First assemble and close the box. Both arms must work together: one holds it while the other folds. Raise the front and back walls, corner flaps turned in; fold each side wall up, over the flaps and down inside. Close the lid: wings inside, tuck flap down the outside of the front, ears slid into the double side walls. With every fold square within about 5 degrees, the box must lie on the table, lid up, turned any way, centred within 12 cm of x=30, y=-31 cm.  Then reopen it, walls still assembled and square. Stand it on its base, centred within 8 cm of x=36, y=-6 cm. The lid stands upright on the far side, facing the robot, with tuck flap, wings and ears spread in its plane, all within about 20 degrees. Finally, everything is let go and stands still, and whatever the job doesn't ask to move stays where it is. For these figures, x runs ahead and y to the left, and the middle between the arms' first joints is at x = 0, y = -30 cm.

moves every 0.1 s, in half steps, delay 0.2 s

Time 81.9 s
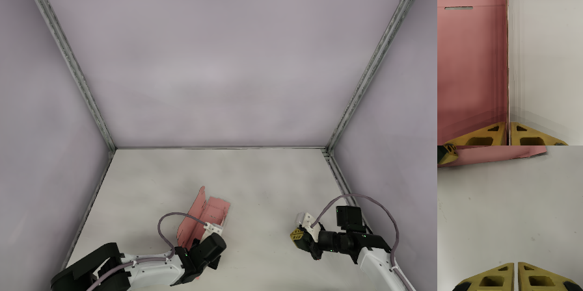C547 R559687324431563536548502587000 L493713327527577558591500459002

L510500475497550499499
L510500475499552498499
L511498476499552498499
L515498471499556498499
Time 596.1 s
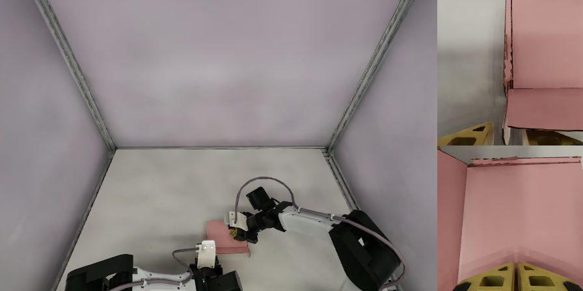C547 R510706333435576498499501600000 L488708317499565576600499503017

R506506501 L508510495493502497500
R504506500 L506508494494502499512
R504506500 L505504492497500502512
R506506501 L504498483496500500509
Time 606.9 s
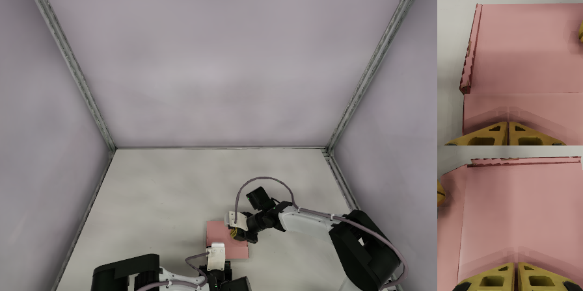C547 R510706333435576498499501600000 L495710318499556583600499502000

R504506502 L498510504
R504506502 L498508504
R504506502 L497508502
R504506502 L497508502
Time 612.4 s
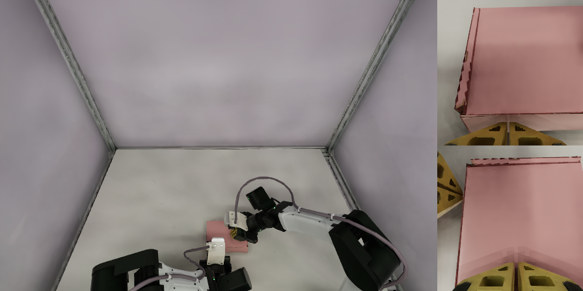C547 R510706333435576498499501600000 L495711322499558581600500501000

R505506504 L500496504
R504506502 L500496504
R503506501 L500498504
R503506501
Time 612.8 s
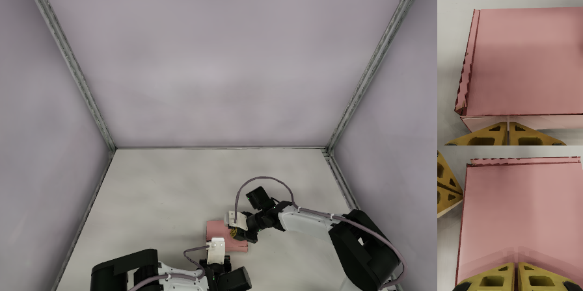C547 R510706333435576498499501600000 L495710322499558581600500501000

R504506502
R504506502
R504506502
R503506501
R503506501
R504508500
R504506500
R503508498
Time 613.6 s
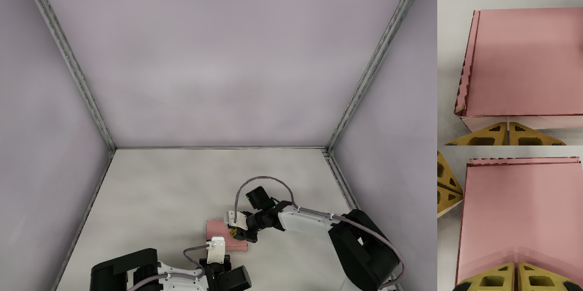C547 R510706334435576498499501600000 L495710323499558581600500501000

R503508498
R503506498
R504506500
R503504498 L501500497
R503502498 L501498494
R503496498 L500498486
R504492500 L502498477
R504484500 L498494478493512500500
R503476498 L492492477488526503500
R509472496 L480496477481538507500
R514468496 L477508475477548512500
R522464493 L474516478476552515500
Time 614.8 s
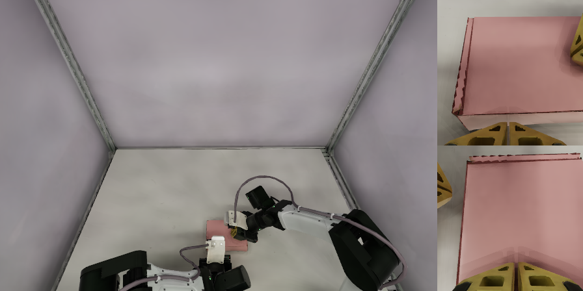C547 R511706334436577498499502600000 L496706321506559581600496496000

R530460491 L478518476476556515500
R540458491 L479518478478558514514
R544456491506498506500 L482520479480560513506
R546456490507498507500 L480522480483562514500
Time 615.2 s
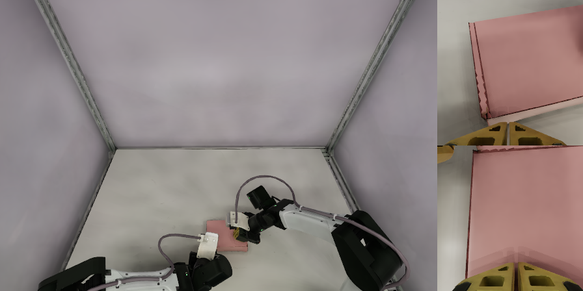C547 R513706332439579496499505600000 L491704321518565574598497479000

R543458489508496509500 L482524479484564512500
R541460490508494512500 L484526479488566510510
R537462488508494512500 L487526480491566508510
R533464488507492515500 L490526480493568504512
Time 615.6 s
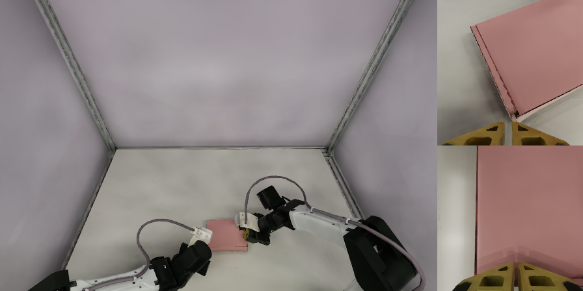C547 R523705331441581497502505600000 L485703323532570564590499457005

R525462487507492515500 L494524483496570500506
R519462488508492516500 L500522486500570496509
R512462490508492516500 L505522485501572490506
R502460492506492517500 L511522484505572485509
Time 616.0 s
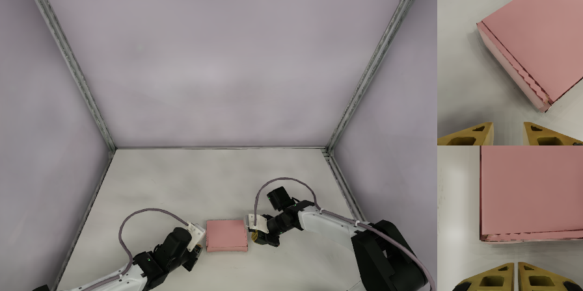C547 R530706330442582497502505600000 L478704326542573555579501438019

R494458494506494517500 L515524483505574482506
R488458496506494517500 L520526480506574480509
R488460496505496516500 L525520479507570477506
R487460499505496516500 L531508478507560477500
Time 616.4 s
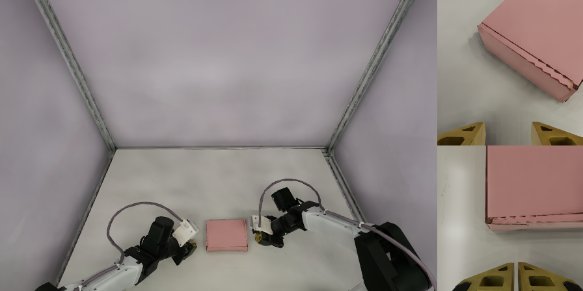C547 R533706329442582496501505600000 L474707329556570545562501421030

R487460499505496516500 L534498483507556474506
R487460499507496515500 L534492490508554471506
R487460499507496515500 L528494492506548472500
R486458500508496516500 L525498487504552469506
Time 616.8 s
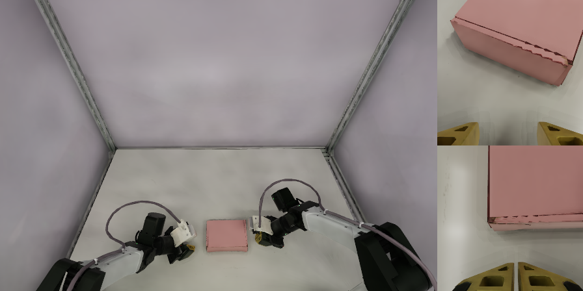C547 R533706329442582496500505600000 L474710329567567533545500411036

R486460500508496516500 L525500484503558465506
R486458500508496516500 L525500477498548468500
R487460499507496515500 L523500462494536475500
R487458501508496516500 L524498449490524480500
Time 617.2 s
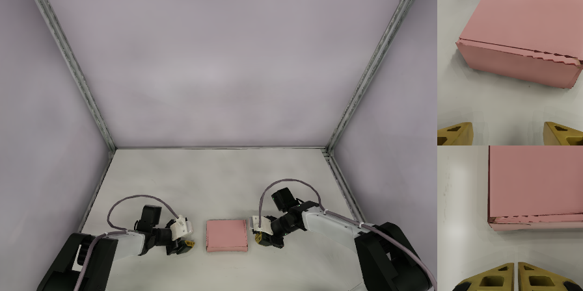C547 R533706329442582496500505600000 L474710334577559524528503404045

R487458501508496516500 L520500454485518484500
R486458500508498516500 L518502458483514485500
R486460500505498516500 L516504459481512486500
R486460500505498516500 L516504461480510487500
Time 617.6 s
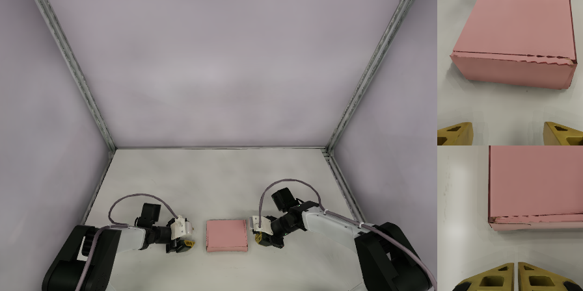C547 R533706328442582496500505600000 L475710334582555518517507402045

R487460501505498516500 L516504461480510487500
R487460501505498516500 L516504461480510487500
R487460501505498516500 L517504463480510487500
R487460501505498516500 L515504464480508487500
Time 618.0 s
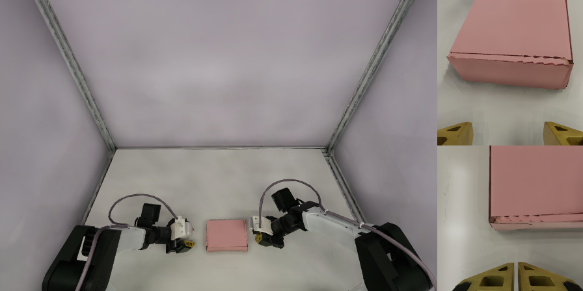C547 R533706328442582496500505600000 L475710334582554517516506402045

R487460501505498516500 L515504464482508487500
R487464501507498515500 L515504464482508487500
R489474502505498511500 L515504464481508486500
R494486502502498506500 L515504464480508487500
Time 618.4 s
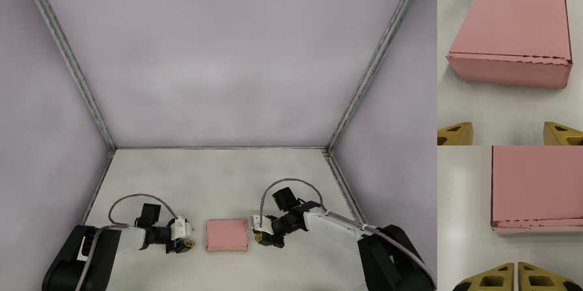C547 R532703328440580497500504600000 L475710333582554517516506402045

R496494500 L515504464480508487500
R497496502 L515504464481508489500
R497496502 L515504464482508487500
R498496504 L515504464481508486500
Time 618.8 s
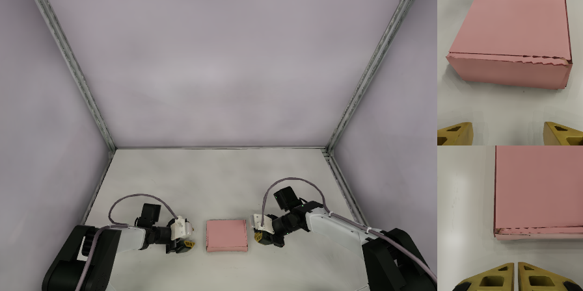C547 R532701328437578497499503600000 L475710333582554517516506402045

R498496504 L515504464481508486500
R498496504 L515504464481508489500
R498496504 L515504464481508489500
R498496504 L515504464482508487500
R498496504 L515504464482508487500
R498496504 L515504464481508489500
R498496504 L515504464481508489500
R498496504 L515504464481508489500
R498496504 L515504464481508489500
R498496504 L515504464482508487500
R498496504 L513504468482508487500
R498498504 L510506472485506491500
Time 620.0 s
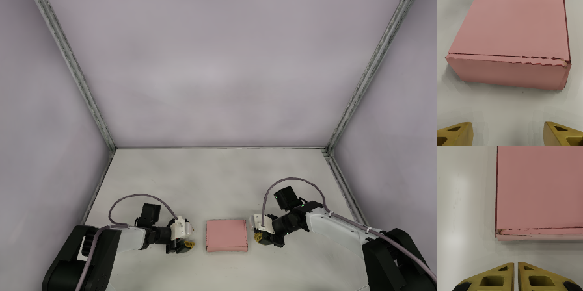C547 R532701328437578497498503600000 L476710333583554516516506401045

L508506476486504493500
L508506478488504493500
L508506478488504493500
L508506478488504493500
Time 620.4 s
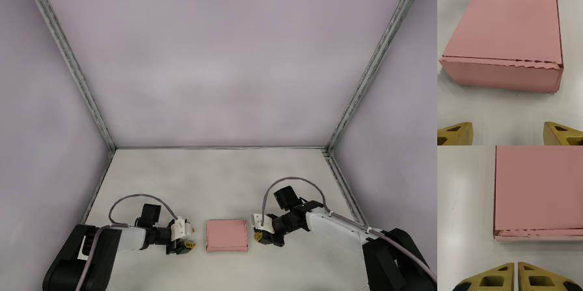C547 R531701328437577497498503600000 L476709332584553515515504401045

L508506478488504493500
L508506478488504493500
L507506477487504494500
L507508477487504494500
L507506477487504494500
R484500501 L512508474488500493500
R468500502 L516510469488498493500
R450500504 L517514463488496493500
R435504506 L520510468492494495500
R428512510 L519504481497490495500
R429518515501508497500 L517500489502486496500
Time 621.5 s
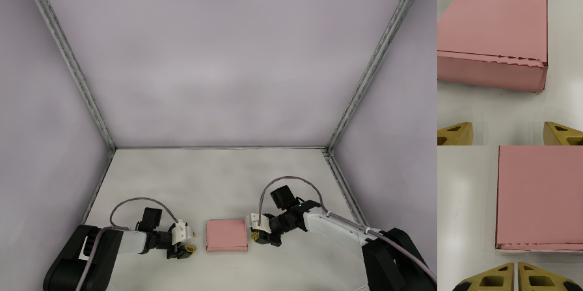C547 R527699328436577496497503600000 L477712328584552513516498401045

R433522517502510496500 L516498495503484498500
R439522520504510495500 L514498500503484498500
R453518523504510495500 L512496504505486497500
R460518523504510495500 L510496505505488497500
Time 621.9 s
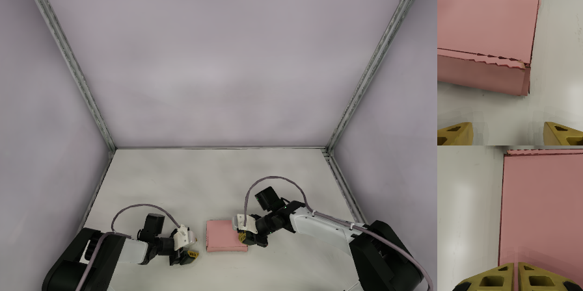C547 R516701327436576493495505600000 L479713325584552516521496402045

R468520521504508495500 L508496502503490498500
R470522517504508495500 L509496499503492498500
R475522513504506495500 L506498498503492498500
R483522514505506497500 L508498497503492498500
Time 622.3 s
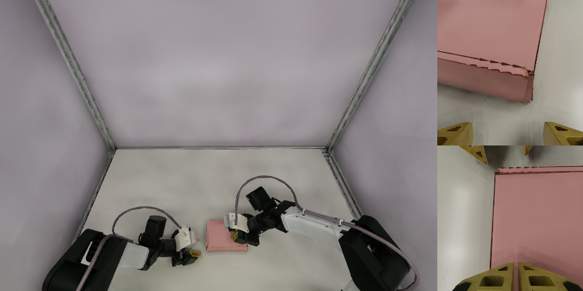C547 R510702329436576494497505600000 L481713326583552520526497403045

R488524515507506496500 L511498498503490498500
R493524514507506496500 L511498498503490498500
R495526510505506497500 L511500498503490498500
R495526508504504495500 L508500502503492498500
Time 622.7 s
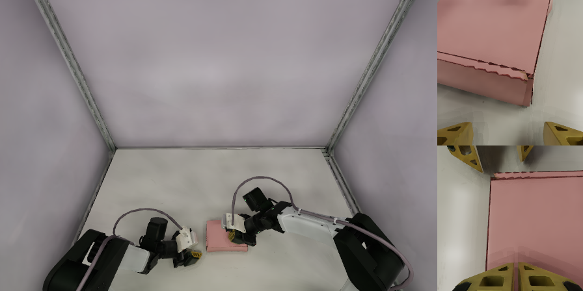C547 R508703329436576495497505600000 L482714325582552523529497404045

R498528504503504493500 L508500502503494498500
R499530503501504494500 L507502500
R499528503503504493500 L507504496
R501526502503504493500 L506508494
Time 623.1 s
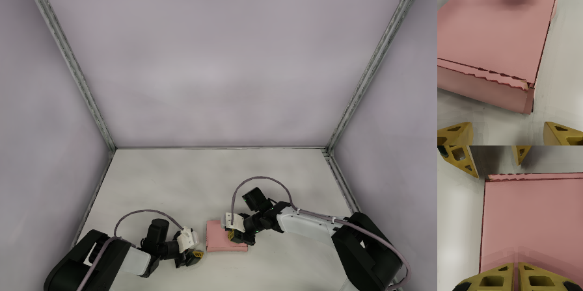C547 R508703330435576496498504600000 L483713326582551526532498405045

R500526500501504494500 L503508493
R502526499501504494500 L502508492
R502526499501504494500 L502508492
R502526499500504493500 L502508492
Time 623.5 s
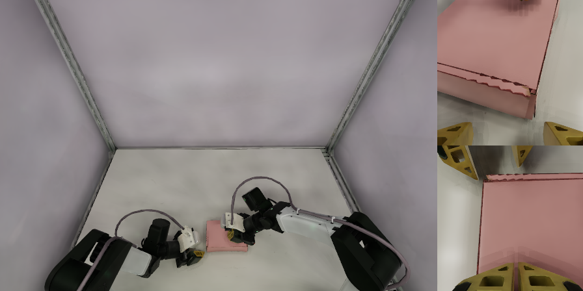C547 R508704330435576496498503600000 L483713326582551527532498405045

R503526498500504493500 L502508492
R503526498500504493500 L502508492
R503526498500504493500 L501508490
R503528498500504493500 L500506493
R503528498500504493500 L501504494
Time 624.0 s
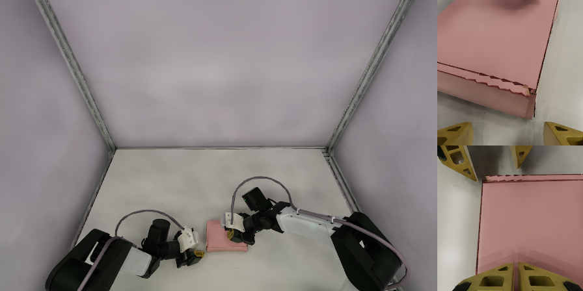C547 R507704331435576496498503600000 L483713326582551527532498405045

R502524496500504493500 L501504494
R502522496501504494500 L501504494
R502522496 L501504494
R503520498 L501504494
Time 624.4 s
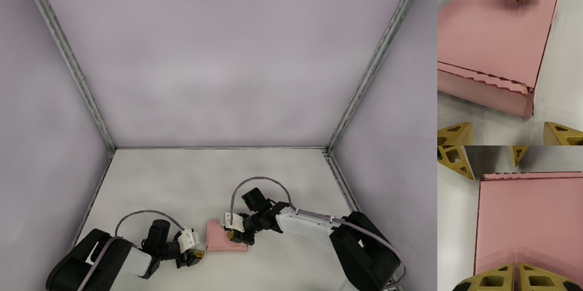C547 R507704331436576497498503600000 L483713326582551527533498405045

R504522495 L501504497
R506522494 L501504497
R506522494 L501504497
R506522494498502494500
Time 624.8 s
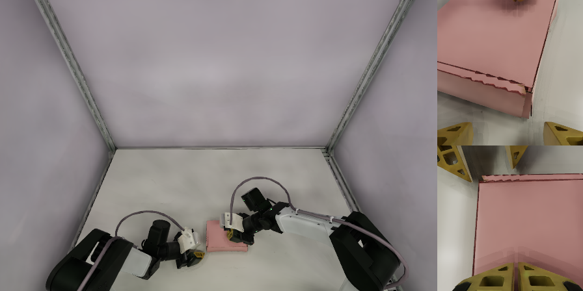C547 R507704331435576497498502600000 L484713326582551527533498406045

R506522494498502494500 L501502497
R506522494498502494500 L501504497
R506522494498502494500 L499502498
R506522494498502494500 L499502498
R506520494
R504514495
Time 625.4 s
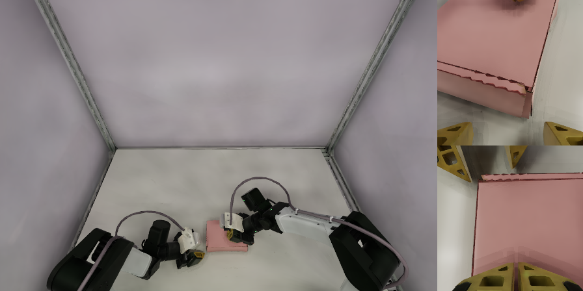C547 R507705331436577497499502600000 L484713326582551527533498406045

R503508498
R505508497
R505508497
R505508497
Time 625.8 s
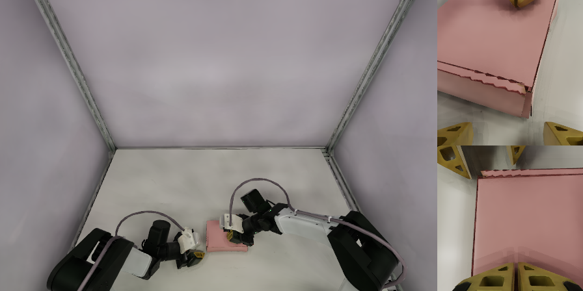C547 R507706331436577498499502600000 L484713325582551527533498406045

R505508497
R505508497
R505508497 L507500503
R505508497 L512500507
R505508497 L517500508
R505508497 L521498510
R505508497 L518494517
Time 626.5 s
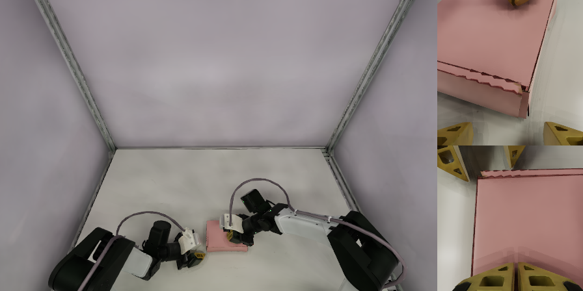C547 R507706331436577498499502600000 L484714325582551527533497405045

R504506495 L514490522
R504508495 L511488528506498498500
R504508495 L509488530506498498500
R504506495 L510488527
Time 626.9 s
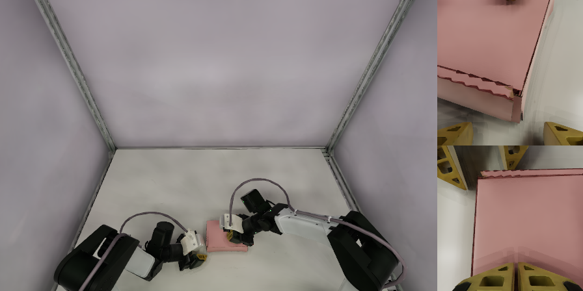C547 R507706331436577498499502600000 L486715324581552526533496406045

R504506495 L508488523
R506508494 L506488525
R506508494 L505490523
R506508494 L504492521
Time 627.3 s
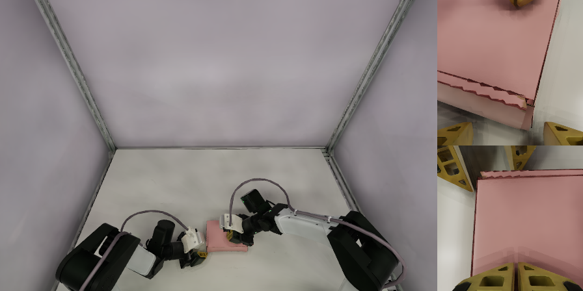C547 R507706331436577498499502600000 L486715326581552527533497406045

R506506494 L503494519
R506506494 L504494517
R506508494 L505492516
R506506494 L504492514
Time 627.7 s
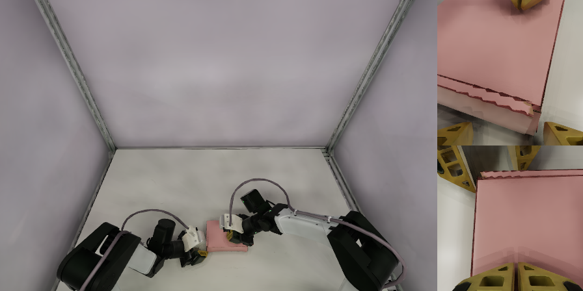C547 R507706331436577498499502600000 L487715327581552527533497406045

R506506494 L503492515
R506508494 L503492515
R506508494 L504492514
R506508494 L504492514
R506508494 L504492514
R506508494 L503492515
R506506494 L504492514
R506506494 L504492514
R506506494 L504492514
R506508494 L503492515
R506508494 L503492515
R506508494 L503494512
R506506494 L503496508
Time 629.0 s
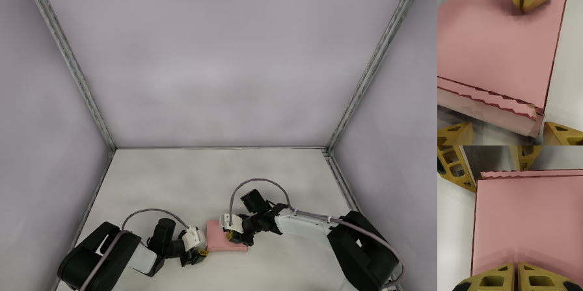C547 R507706331436577498499502600000 L487715328581551527533497406045

R506506494 L503496508
R506506494 L503496508
R506506494 L503496508
R506506494 L501496509
R506508494 L503496508
R506508494 L500496504
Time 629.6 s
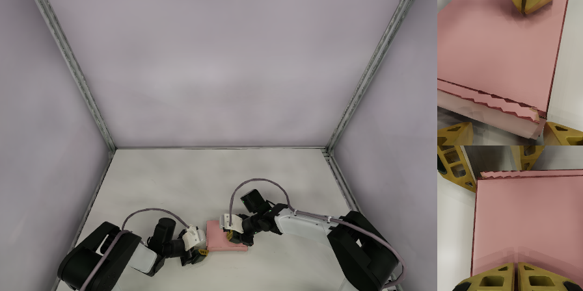C547 R507706331436577498499502600000 L487714328582551527533498406045

R506506494 L500498504
R506508494 L500498504
R506508494 L500498504
R506506494 L500498500
R506506494 L500496496
R504504495 L499496491
R502502496 L496496486
R502498496 L488496484500502500500
R502494496 L482496483
R502494496 L484494482500504500500
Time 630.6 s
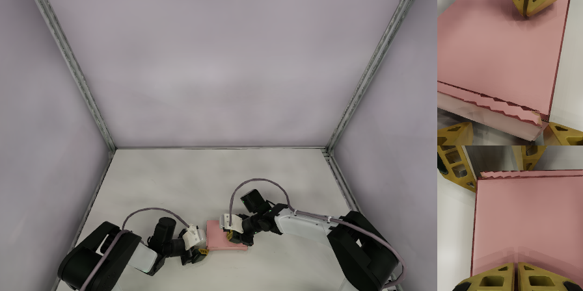C547 R507706331436577498499502600000 L487714328582551527533498406045

R502490496 L484496482500510500500
R502486499 L483496480499514498500
R502484499 L484496482499514498500
R502484499 L489492486501516497500
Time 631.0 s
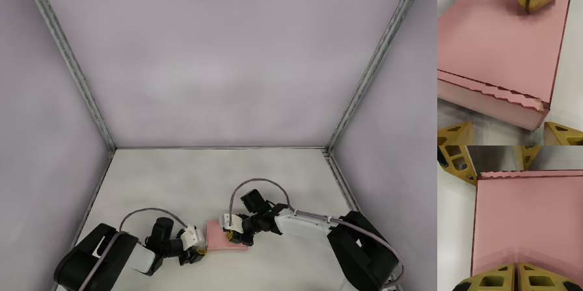C547 R507706331436577498499502600000 L485714328581552527533498406045

R502484499 L495486492501520497500
R502484499 L498484494502516496500
R501484497 L502486489501514497500
R502484499 L501492480500510496500
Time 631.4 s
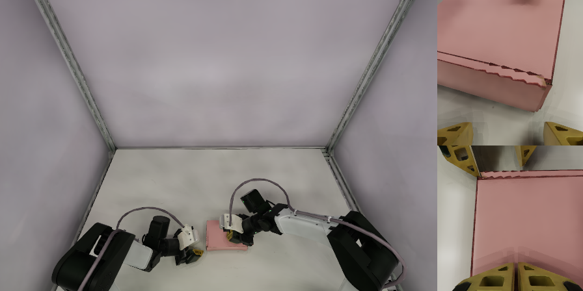C547 R507706331436577498499502600000 L482715329582552524529498404045

R502484499 L501490483500508496500
R502484499 L503488486500508496500
R502484499 L501490487501506497500
R502484499 L501490487501506497500
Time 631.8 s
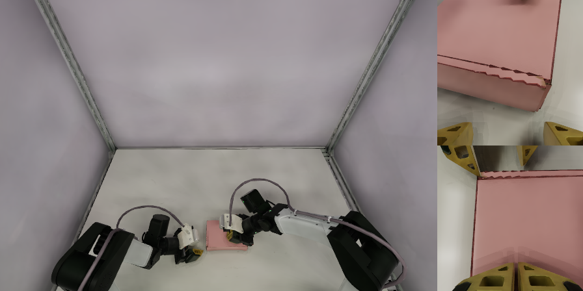C547 R507706331436577498499502600000 L482715328582552522527498404045

R502484499 L502490489501506497500
R502484499 L502490489501506497500
R502484499 L501488490500506496500
R502484499 L501488490500504496500
R501484497 L502488489500504496500
R502484499 L501488490500504496500
R502484499 L501488490500504496500
R502484499 L502488489500504496500
R502484499 L502488489500504496500
R502484499 L501488490500504496500
R502484499 L501488490501504497500
R502484499 L502488489500504496500
R502486499 L501488490500504496500
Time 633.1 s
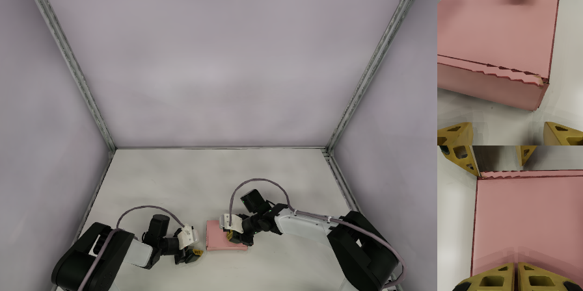C547 R507706331436577498499502600000 L482715328583552521526498404045

R500486500 L501490490
R499486503 L502488489500504496500
R498486504 L501488490
R498486504 L501488490500504496500
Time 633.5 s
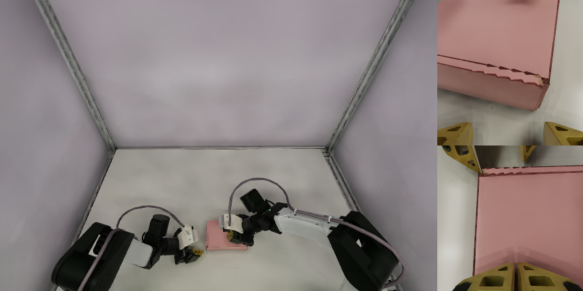C547 R507706331438578497499503600000 L482715328583552521526498404045

R498486504 L502490489500504496500
R496486505 L501488490
R496486505 L501488490500504496500
R496486505 L502490489500504496500
R496486505 L501490490
R496486505 L501488490500504496500
R496486505 L501488490501504497500
R496486505 L502490489500504496500
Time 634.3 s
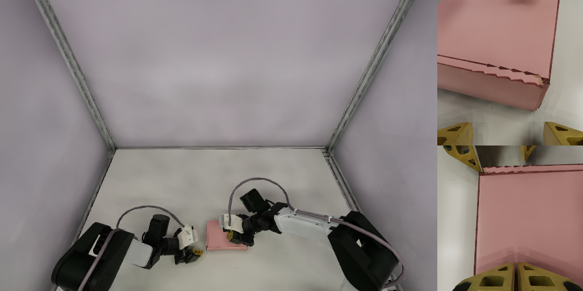C547 R508706330438579497499503600000 L482715328583552521526498404045

R496486505 L501490490500504496500
R494488506503500505500 L501488490500504496500
R493488507503500505500 L501488490500504496500
R493486507504500507500 L501488490500504496500
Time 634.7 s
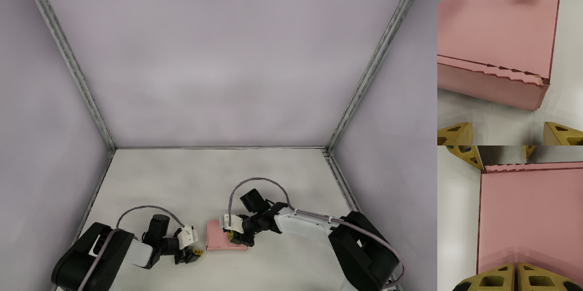C547 R508706330439579496499504600000 L482715328583552521526498404045

R493486507504500507500 L502490489500504496500
R493488507504500507500 L502488489500504496500
R493488507503500505500 L501490490
R493488507503500505500 L501492490
R493488507503500505500 L501494490
